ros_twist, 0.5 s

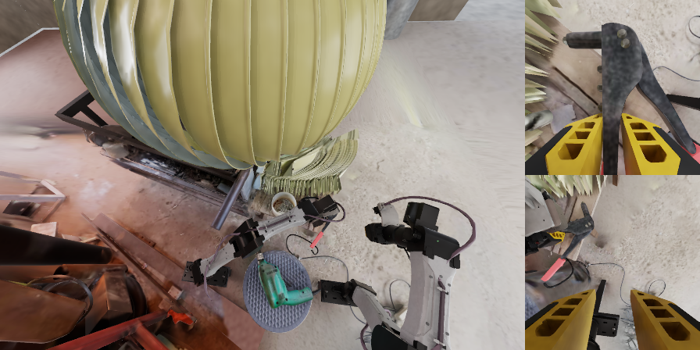R 226 -364 208, 32 4 -95, 15 -99 1, 37. L 314 -199 42, 23 -38 -89, -90 -43 -5, 16. Camera 53 5 887, 48 11 -87, 12 -99 -6

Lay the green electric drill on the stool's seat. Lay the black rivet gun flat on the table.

right_twist: {linear: {x: 0.000, y: -0.001, z: 0.001}, angular: {x: 0.00, y: 0.00, z: 0.00}}
right_gripper: {position: 0.037}
left_twist: {linear: {x: 0.002, y: 0.004, z: -0.026}, angular: {x: 0.04, y: -0.01, z: 0.01}}
left_gripper: {position: 0.000}
